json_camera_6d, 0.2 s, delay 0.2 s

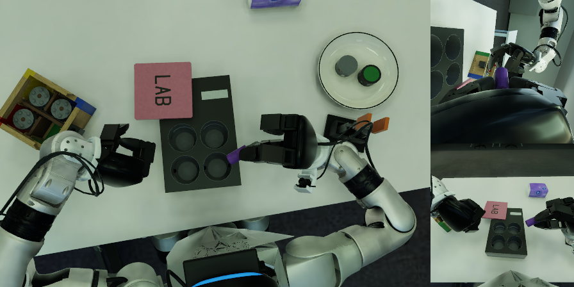R 48 14 575, -97 17 19, -19 5 -98, 17, tips -28 74 127, -27 99 122, -56 44 53. L -156 -14 634, 7 -67 74, 39 70 59, 35, tips 25 61 122, 30 108 124, 53 41 49. Camera 780, 0 -12 -99
{"right": {"position": [0.048, 0.014, 0.575], "rotation": [0.173, 0.985, 0.017, -0.186, 0.050, -0.981], "gripper": 0.017, "thumb": [-0.028, 0.074, 0.127], "index": [-0.027, 0.099, 0.122], "middle": [-0.056, 0.044, 0.053]}, "left": {"position": [-0.156, -0.014, 0.634], "rotation": [0.917, -0.253, -0.308, 0.393, 0.702, 0.594], "gripper": 0.035, "thumb": [0.025, 0.061, 0.122], "index": [0.030, 0.108, 0.124], "middle": [0.053, 0.041, 0.049]}}

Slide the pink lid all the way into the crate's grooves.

{"right": {"position": [0.048, 0.014, 0.575], "rotation": [0.173, 0.985, 0.017, -0.186, 0.050, -0.981], "gripper": 0.004, "thumb": [-0.028, 0.074, 0.127], "index": [-0.028, 0.100, 0.122], "middle": [-0.056, 0.044, 0.053]}, "left": {"position": [-0.170, -0.019, 0.674], "rotation": [0.952, -0.282, -0.121, 0.273, 0.599, 0.753], "gripper": 0.042, "thumb": [0.025, 0.062, 0.122], "index": [0.030, 0.108, 0.124], "middle": [0.053, 0.041, 0.049]}}
